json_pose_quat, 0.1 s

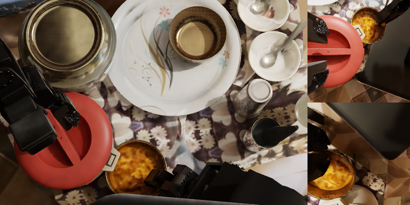R 184 9 43, 14 36 -92, 69 63 35, 3. L 304 179 148, -31 -13 -94, -39 92 0, 35. Camera 154 23 951, 22 -3 -98, -16 -99 0
{"right": {"position": [0.184, 0.009, 0.043], "rotation": [0.006, -0.383, -0.902, -0.198], "gripper": 0.003}, "left": {"position": [0.304, 0.179, 0.148], "rotation": [0.167, 0.198, -0.965, 0.033], "gripper": 0.035}}

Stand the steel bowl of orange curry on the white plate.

{"right": {"position": [0.186, 0.007, 0.045], "rotation": [0.007, -0.385, -0.902, -0.196], "gripper": 0.000}, "left": {"position": [0.304, 0.178, 0.148], "gripper": 0.036}}
